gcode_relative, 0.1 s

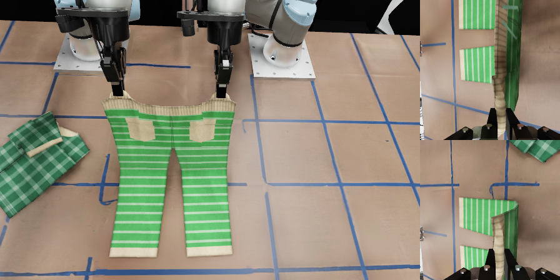R 433 -159 292, 50 1 -86, -86 0 -50, 12. L 433 78 295, 50 1 -86, -86 0 -50, 12. Camera 860 6 810, -50 7 -86, 3 100 7

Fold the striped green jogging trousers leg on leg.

T1 G91 G1 X-3.7 Y0.0 Z-2.8 A0.0 B0.4 C0.1 S0.0
T2 G91 G1 X-3.9 Y0.0 Z-2.9 A0.0 B0.4 C0.0 S0.3
